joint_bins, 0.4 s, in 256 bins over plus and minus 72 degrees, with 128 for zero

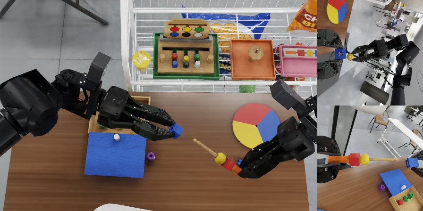R joints -64 -79 74 -117 -57 52 71, 262 -208 213, -39 69 -61, 74 -16 -65, 16. L joints -52 44 -68 -94 65 21 -63, 351 -44 257, -36 -93 -12, -87 28 41, 22. Camera 148 -12 1070, 31 0 -95, -2 -100 0

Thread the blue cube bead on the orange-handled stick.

128 128 128 128 128 128 128 0 131 126 129 129 131 126 127 0
